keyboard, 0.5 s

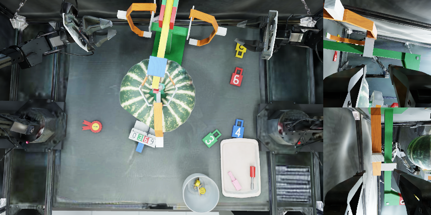R 259 683 311, -95 25 17, -17 0 -98, 44. L -155 621 297, 97 -9 23, -13 -98 16, 36. Camera 853, 0 100 9, 100 0 0

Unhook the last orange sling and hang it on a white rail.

L> d27 r62 s120 k8 e26 j13 z5
